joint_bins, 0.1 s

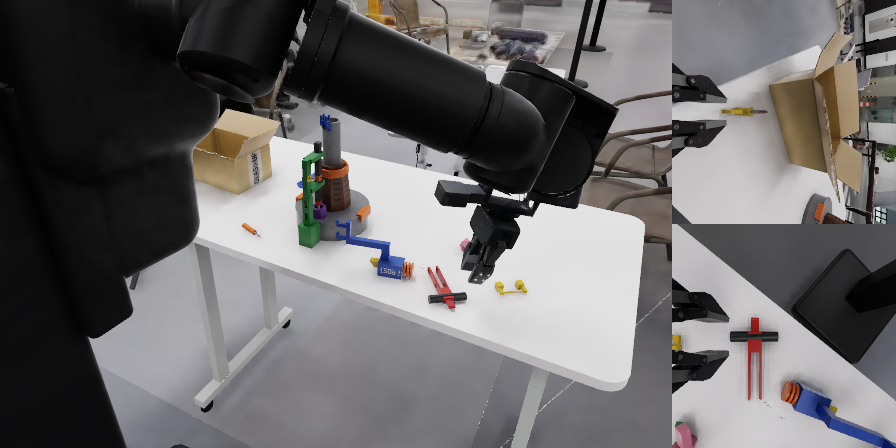R joints -55 -50 76 -56 12 -38 67, 417 -339 67, -17 19 -97, 75 66 0, 33. L joints 147 116 56 -44 117 -58 -44, 327 553 44, 78 -38 -50, -43 -90 0, 20. Camera -345 -555 631, 70 48 -52, 56 -83 -1

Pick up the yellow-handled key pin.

128 128 128 128 128 128 128 80 129 133 129 134 131 131 127 46
